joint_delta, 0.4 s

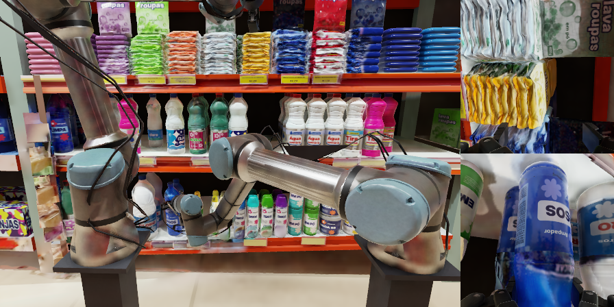R joints 135 -2 59 -216 -105 3, 601 346 -243, 82 47 -34, -51 86 -4, 63. L joints 10 -102 100 -141 -24 56, 448 -25 514, 96 -17 -24, 24 -4 97, 87. Camera -582 26 279, 97 4 -23, 4 -100 0

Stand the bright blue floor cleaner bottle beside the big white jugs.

R475494526474592466461 L500500500500500500501
